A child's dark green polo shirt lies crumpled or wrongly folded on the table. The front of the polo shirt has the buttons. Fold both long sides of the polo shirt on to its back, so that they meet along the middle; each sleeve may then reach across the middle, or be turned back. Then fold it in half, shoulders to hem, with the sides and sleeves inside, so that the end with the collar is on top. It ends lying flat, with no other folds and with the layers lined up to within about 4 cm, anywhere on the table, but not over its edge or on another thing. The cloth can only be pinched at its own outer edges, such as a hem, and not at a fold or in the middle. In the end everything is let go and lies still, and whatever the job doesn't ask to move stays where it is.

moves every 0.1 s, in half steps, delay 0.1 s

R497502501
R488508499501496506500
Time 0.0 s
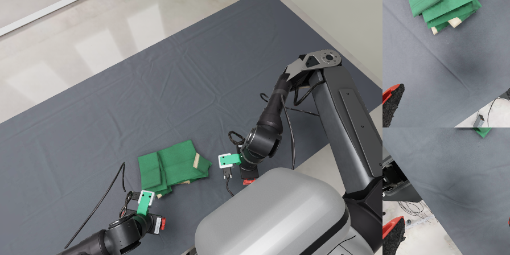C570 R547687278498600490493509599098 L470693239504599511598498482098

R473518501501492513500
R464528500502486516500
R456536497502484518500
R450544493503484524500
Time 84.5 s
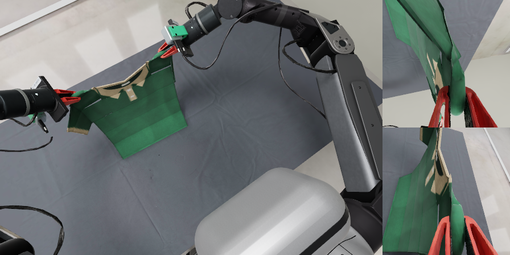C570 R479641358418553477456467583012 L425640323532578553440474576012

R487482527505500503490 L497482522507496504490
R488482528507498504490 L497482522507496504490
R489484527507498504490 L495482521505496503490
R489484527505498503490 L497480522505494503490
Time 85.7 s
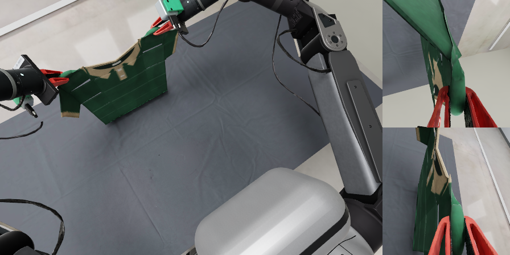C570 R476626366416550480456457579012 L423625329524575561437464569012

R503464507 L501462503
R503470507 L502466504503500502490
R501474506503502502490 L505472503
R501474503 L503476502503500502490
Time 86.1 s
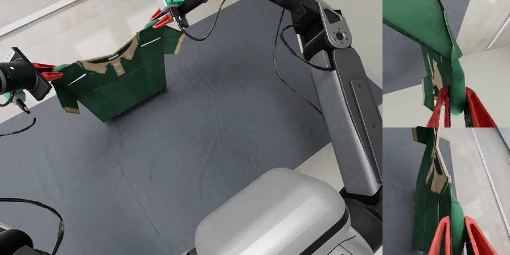C570 R476621367415549482457456579012 L422619329523575562437463568012

R502478504 L503478502
R503480507 L502480501
R501484506 L503482502503500502490
R501484503503502502490 L503482502
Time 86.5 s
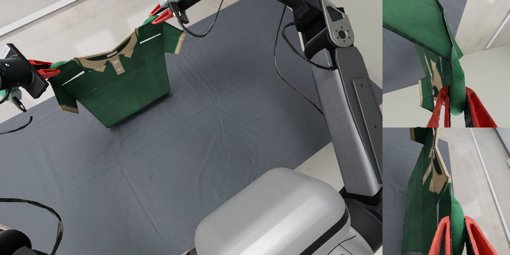C570 R476617367415549482458455578012 L422616329523574563437462568012

R501486503 L502482501
R502486504 L499482502
R503486507 L499484502
R501486506 L505484503
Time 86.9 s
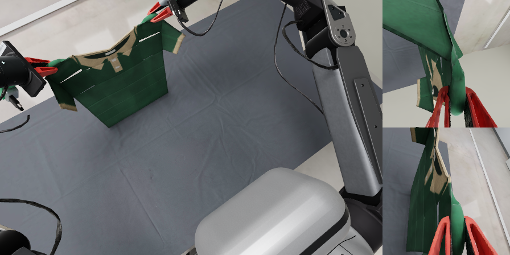C570 R476615366414549482458454578011 L422614329522574563437461567012

R503484507 L505484503
R501484506 L503482502503500502490
R502484504503502502490 L503482502
R502484504 L502484501
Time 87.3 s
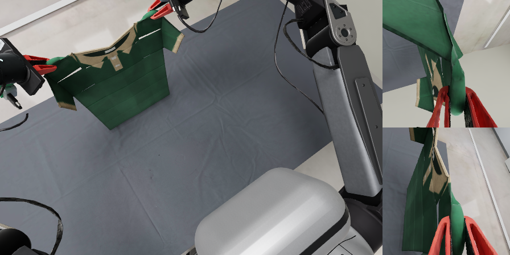C570 R476613367414549483458454578011 L423612329522574563438461568012

R502484504 L500482500
R503484507 L499480502
R503488507 L501484503
R503492507 L505490503
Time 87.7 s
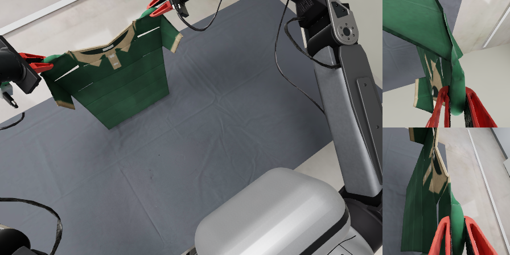C570 R476611367414548484459453578011 L422609329521574564437460567012

R501496506 L504494501
R501498506 L503494502
R501498506 L502494501
R502498504 L502494501
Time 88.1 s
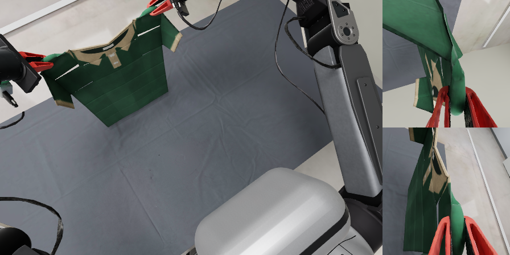C570 R476611367414548484459453578011 L422609329521574564437460567012

L502496501
hold
hold
hold
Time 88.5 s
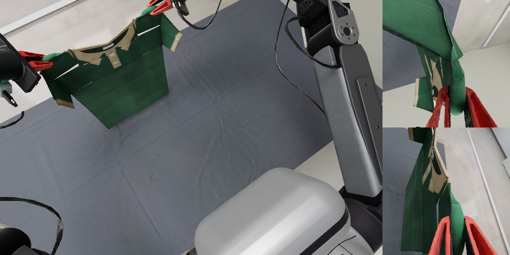C570 R476610367414548484459453578011 L422609329521574564437460567012

hold
hold
hold
hold
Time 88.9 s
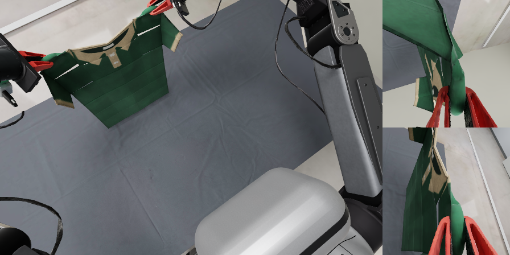C570 R476610367414548484459453578011 L423609329521574564437460567012

hold
hold
hold
hold
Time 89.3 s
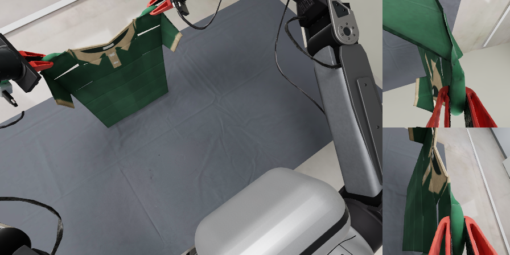C570 R476610367414548484459452578011 L423609329521574564437460567012

hold
hold
hold
hold
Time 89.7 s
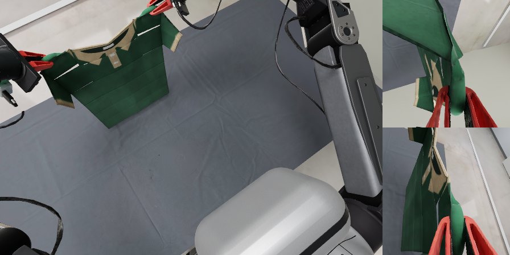C570 R476610367414548484459452578011 L423609329521574564437460567012

hold
hold
hold
hold
hold
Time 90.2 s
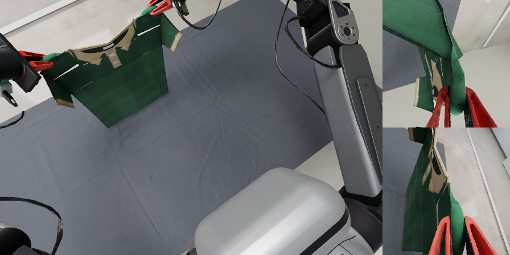C570 R476610367414548484459452578011 L423609329521574564437460567012

hold
hold
hold
hold
hold
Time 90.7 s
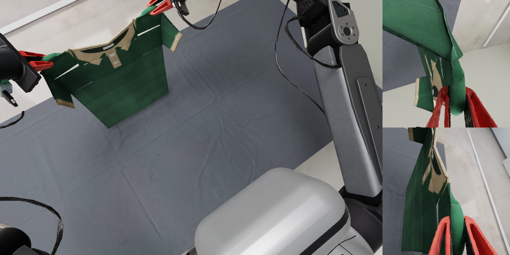C570 R476610367414548484459452578011 L423609329521574564437460567012

hold
hold
hold
hold
hold
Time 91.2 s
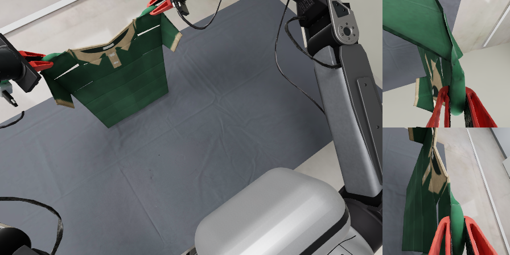C570 R476610367414548484459452578011 L423609329521574564437460567012

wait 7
R504508493497498498490 L504508493498502499490
R509518487493498496490 L510518485493502496490
R514524483490498493490 L511524481491502492490
R516528484490496493490 L503526478491500492490
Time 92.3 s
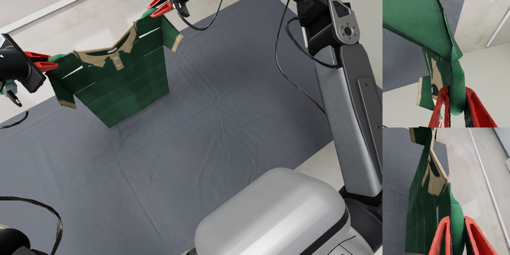C570 R477611364415549482457456579011 L426610328524575562439463569012

R516528487491496492490 L503528478490500491490
R516530487488498492490 L505528479488502492490
R515524486490498493490 L502524482490502493490
R516522484490498493490 L506522480493500493490
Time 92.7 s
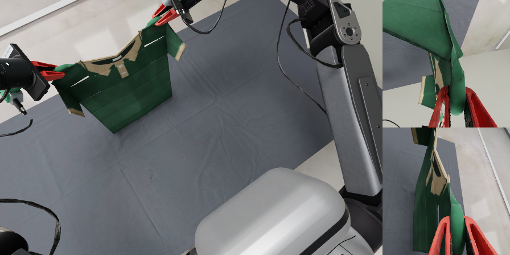C570 R480616362418552477453463580011 L428615325529578556439470573012

R517522482488496492490 L507522478491500492490
R518522481487496491490 L505522475490502493490
R518522481487498491490 L507522476490500493490
R518522481487496491490 L510522475491500492490
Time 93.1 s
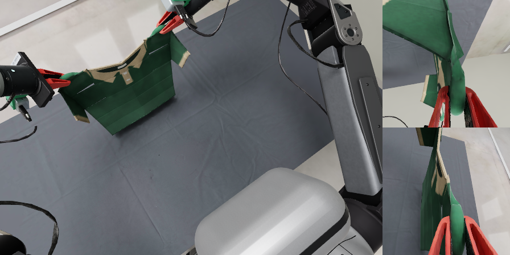C570 R482619358421555472450470581011 L431617321533579552439476575012

R515518486490496493490 L505518479493500493490
R515516486489498495490 L502516479492500494490
R517516482487498494490 L507518476492500494490
R521520480487496491490 L511518473493502493490
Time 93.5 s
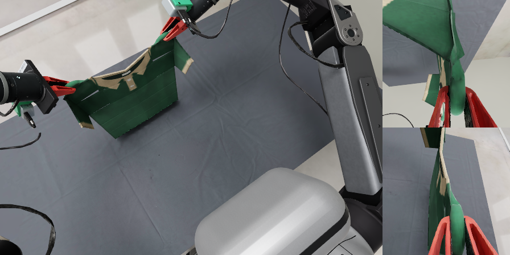C570 R485622354425556465447480582011 L434620317537581546439483578012

R518520481487496491490 L508520474493502493490
R516518480487496491490 L505520475490500493490
R514516483490498493490 L506516477492500494490
R515516486495498497490 L505516482
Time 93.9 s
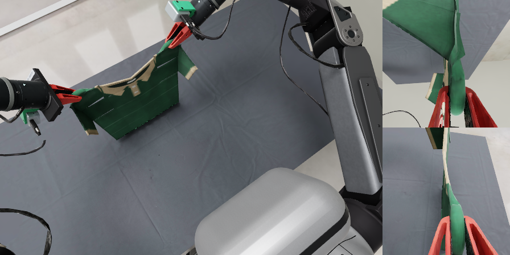C570 R488624350429557459444489582011 L436623313541581541440489580012

R513518487 L505516482
R514518490 L502518482
R513516492 L500516483
R512516493 L496516485
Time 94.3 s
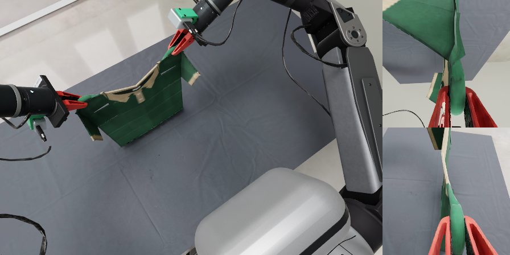C570 R490626347430557457442490581011 L439625310542581540441491580012

R511514495 L497514486
R511514495498500499490 L498514489498500499490
R509512497 L498512489
R508512496 L498512489
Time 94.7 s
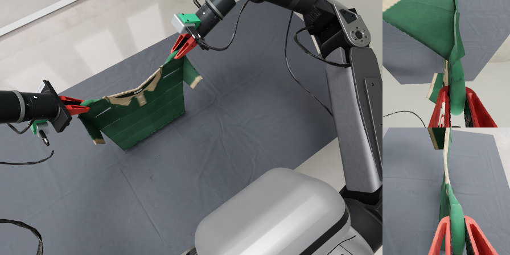C570 R492628345430557457442491581011 L440627308542582540441491580012

R508512496 L498512489
R507510497 L496510492
R506510499 L496510492
R506508499 L497510493
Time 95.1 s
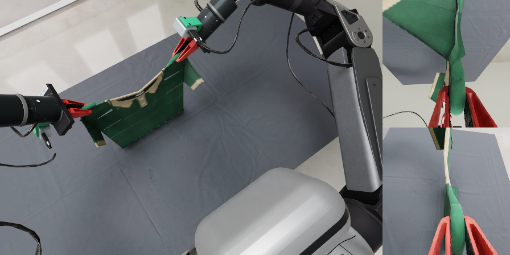C570 R492630344430557457442491581011 L441628307542582539442491581012

R506508499 L496510492
R506508499500500500490 L494508494
R504508498 L494508494
R504508498 L496508495
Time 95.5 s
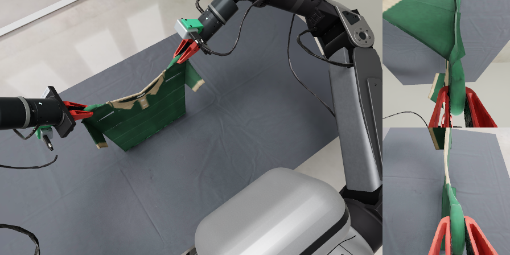C570 R493630343431557456442491581011 L441629306542582539442491581012

R504508498 L494508494
R504508501 L494508494
R504508501 L494508494
R503508499 L496508495
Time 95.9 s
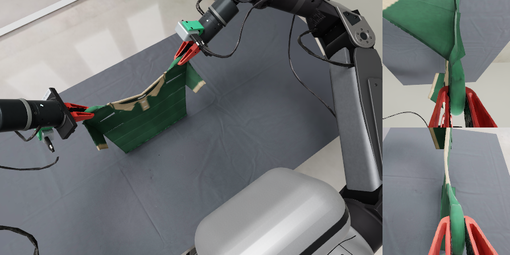C570 R494631342431557456442491581011 L442630305542582539442491581012

R504508498498500499490 L496508495
R504508498 L496508495
R506508499 L494508494
R504506498 L493508496
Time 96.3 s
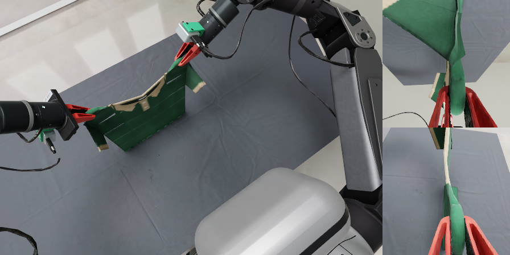C570 R494632342431557456441491580011 L442630305542582539442491581012

R503506499 L492506497
R502504501 L494506498
R501504503 L494504498
R501504503 L496504499
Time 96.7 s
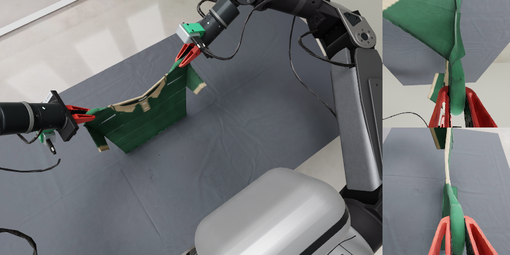C570 R494632341431558456441491580011 L442631304542582540441491580012

R501504503
hold
hold
hold
